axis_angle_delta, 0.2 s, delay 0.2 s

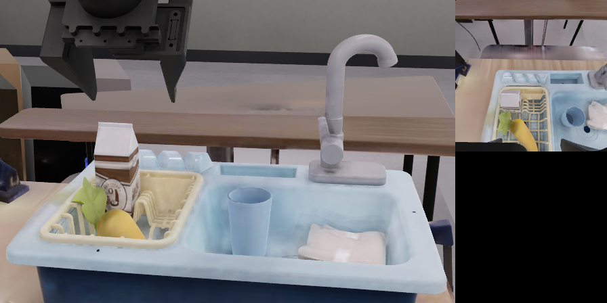R 343 0 219, 74 -1 -68, 0 -100 1, 73. Camera -219 -170 361, 93 13 -33, 14 -99 0

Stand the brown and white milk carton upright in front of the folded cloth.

position: 2.7 2.8 -3.0; rotation: 0.04 1.00 -0.04 5.5
